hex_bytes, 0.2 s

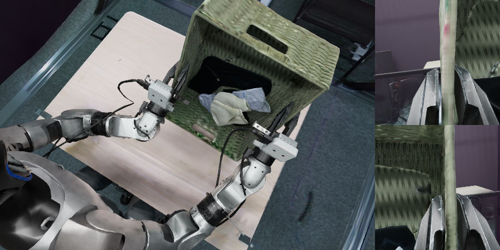R 221 456 196, 51 -37 77, 86 14 -50, 10. L -10 474 314, 51 -36 78, 86 14 -50, 11. Camera 762, 0 94 33, 100 0 0

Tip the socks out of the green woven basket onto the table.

84485E79A7F286D801FFF83D85B7CF7D987A807FFF
